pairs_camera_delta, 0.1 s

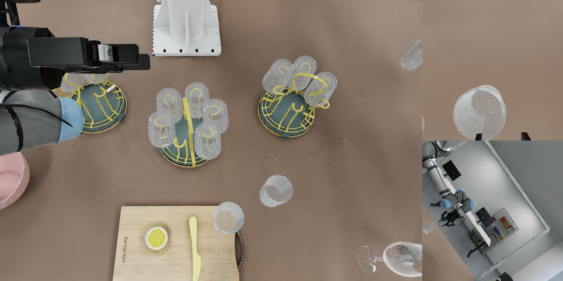R -83 -104 344, 100 -3 8, 9 20 -98, 87. L 847 -184 866, -7 35 93, 6 94 -35, 45. Camera 815, 7 -41 -91

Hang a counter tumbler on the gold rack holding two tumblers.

R: position x=+0 y=+0 z=+0 grip=+1 | L: position x=+5 y=+10 z=+21 rotation rx=+0.0 ry=+0.1 rz=+0.4 grip=-9
